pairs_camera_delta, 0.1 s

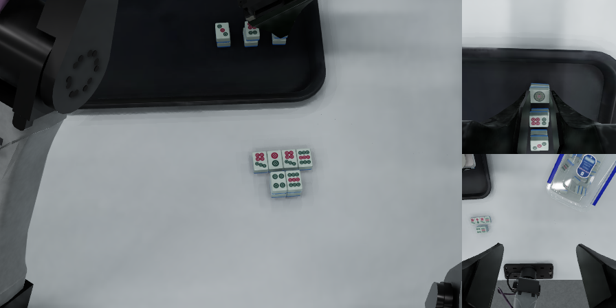R 269 -172 533, -1 -6 100, 100 1 1, 87. L 65 -166 831, 55 33 77, 8 90 -44, 22. Camera 717, 1 -43 -90

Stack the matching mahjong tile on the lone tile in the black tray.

R: position x=+0 y=+0 z=+0 | L: grip=+13
